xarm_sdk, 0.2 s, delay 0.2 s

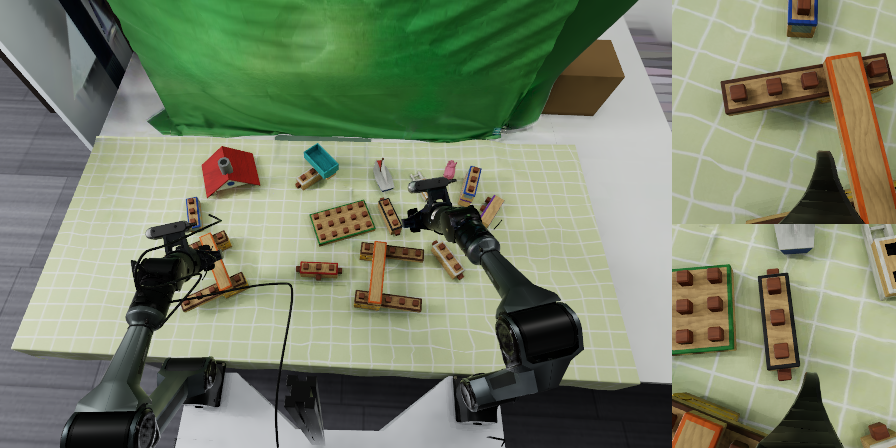R 390 -191 119, 51 14 -85, 27 -96 1, 55. L 244 330 133, 48 9 -87, 29 -95 6, 45. Camera -83 -6 977, 45 3 -89, 5 -100 0
right.set_servo_cartesian([390.1, -191.0, 118.9, 179.4, -31.6, 16.1])
right.set_gripper_position(470)
left.set_servo_cartesian([243.6, 330.0, 132.6, 175.8, -29.1, 19.2])
left.set_gripper_position(379)

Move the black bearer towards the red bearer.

right.set_servo_cartesian([420.2, -129.7, 70.6, 179.8, -29.8, 22.2])
right.set_gripper_position(501)
left.set_servo_cartesian([238.0, 338.3, 158.1, 179.5, -42.3, 9.9])
left.set_gripper_position(388)
